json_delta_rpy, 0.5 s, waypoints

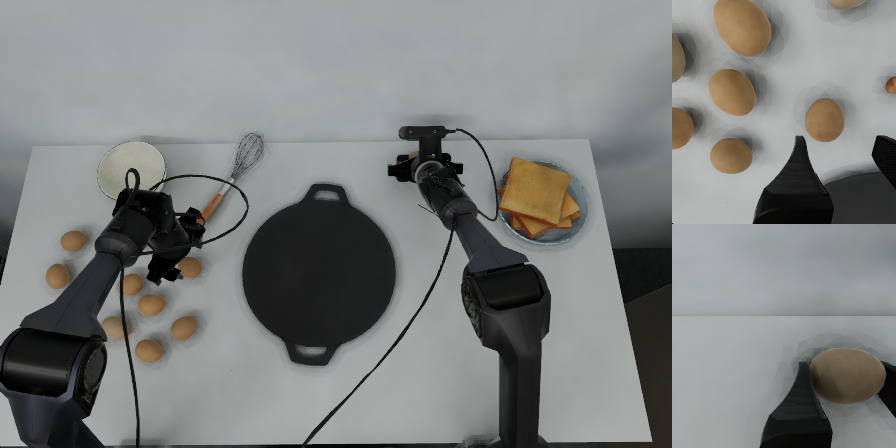R 578 -216 19, 62 1 -78, 0 -100 0, 55. L 362 237 70, -3 0 -100, 90 -44 -2, 59. Camera 67 -48 985, 36 1 -93, -2 -100 -1

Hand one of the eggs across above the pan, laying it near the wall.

{"right": {"position": {"x": -7.2, "y": -2.5, "z": -19.7}, "rotation": {"roll": -0.7, "pitch": 2.2, "yaw": -0.2}, "grip": 0.49}, "left": {"position": {"x": -0.2, "y": -0.1, "z": -0.2}, "rotation": {"roll": 0.1, "pitch": -0.4, "yaw": 0.0}}}
